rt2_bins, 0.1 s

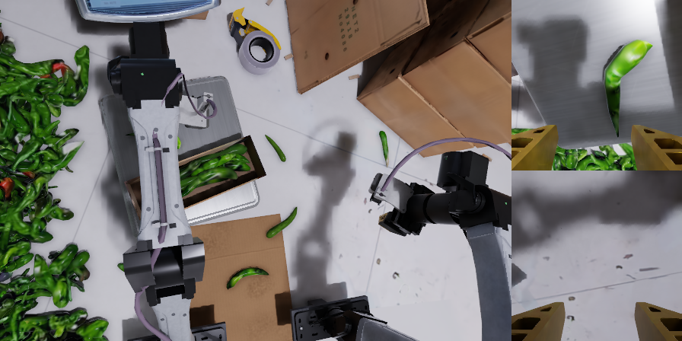R 266 -294 227, 0 1 -100, 82 -58 -1, 44. L 499 198 189, 8 0 -100, -100 6 -8, 50. Camera 314 177 851, 9 -26 -96, -9 -96 25

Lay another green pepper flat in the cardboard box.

0 128 128 128 128 128 128 133 128 128 129 128 128 128 120
